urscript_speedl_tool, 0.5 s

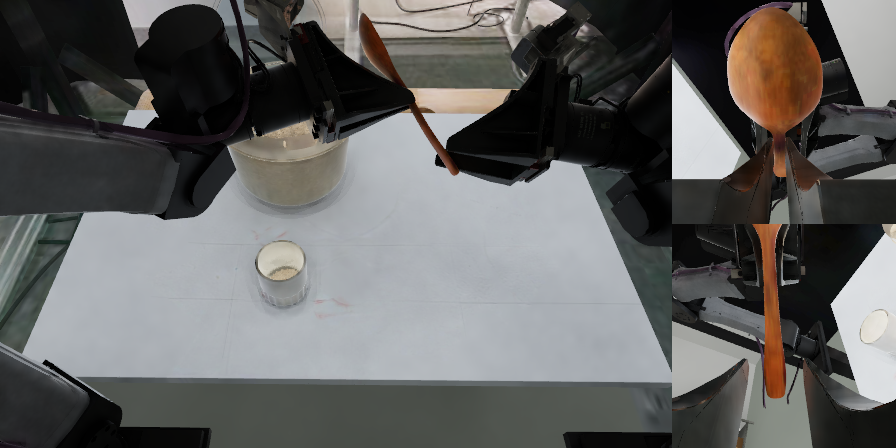R 117 317 344, -98 -9 15, -1 89 45, 40. L 62 289 387, 93 -11 35, 8 -87 -48, 8. Camera 563, 0 79 62, 100 -1 0

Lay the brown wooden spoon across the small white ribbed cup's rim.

speedl(in_tool([-0.003, 0.001, 0.010, 0.01, -0.01, 0.00]), a=5) # right
rq_move(139) # right
speedl(in_tool([0.000, 0.000, 0.000, 0.00, 0.00, 0.00]), a=5) # left
rq_move(255) # left
